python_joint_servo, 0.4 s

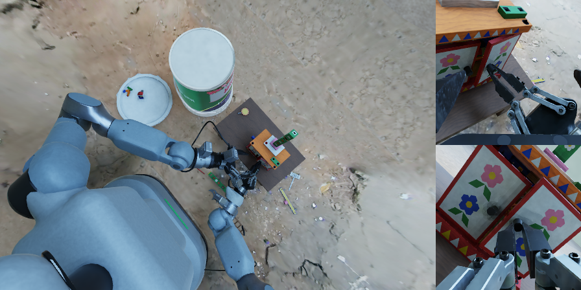R joints -39 57 -66 80 8 -1 70, 450 -67 220, 97 23 -3, 18 -68 71, 9. L joints 51 -45 33 -111 -61 2 -17, 406 -46 285, 63 -65 -42, -52 -75 40, 101. Camera 274 3 1205, 9 11 -99, 77 -64 0
right.servo_j([-0.686, 0.993, -1.154, 1.400, 0.142, -0.013, 1.217])
right.gripper.move(0.009)
left.servo_j([0.883, -0.793, 0.581, -1.930, -1.063, 0.043, -0.300])
left.gripper.move(0.101)

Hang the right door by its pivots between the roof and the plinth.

right.servo_j([-0.712, 1.013, -1.123, 1.354, 0.102, 0.012, 1.219])
right.gripper.move(0.000)
